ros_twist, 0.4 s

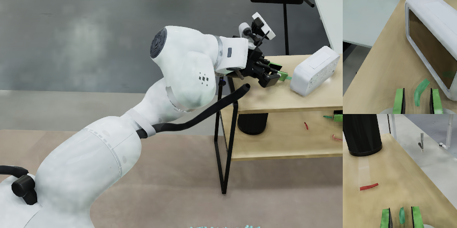R 701 -441 183, 20 95 -22, 98 -20 0, 24. L 656 -237 368, 30 -83 -46, -94 -34 1, 29. Camera -196 -6 1075, 70 3 -71, 4 -100 0

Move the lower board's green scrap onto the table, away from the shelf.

right_twist: {linear: {x: 0.006, y: 0.025, z: -0.010}, angular: {x: 0.00, y: 0.00, z: 0.00}}
right_gripper: {position: 0.024}
left_twist: {linear: {x: 0.009, y: -0.025, z: -0.022}, angular: {x: 0.00, y: -0.02, z: 0.00}}
left_gripper: {position: 0.029}
